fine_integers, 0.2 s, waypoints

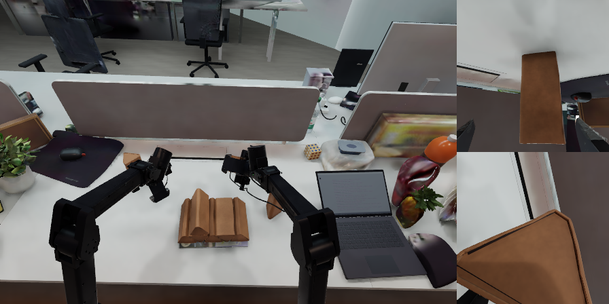R 539 -120 164, 70 34 -63, 71 -24 66, 61. L 498 252 137, 55 43 -72, -62 78 -1, 87. Camera -72 -56 878, 69 -2 -72, 1 -100 3
53906,-12025,16419,19537,17672,12090,6095,49751,25175,13658,-7943,22639,3096,8727

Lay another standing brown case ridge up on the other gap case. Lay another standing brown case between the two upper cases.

51402,-11135,17122,17330,19404,11583,4251,50761,26742,13583,-8385,21965,3698,8780
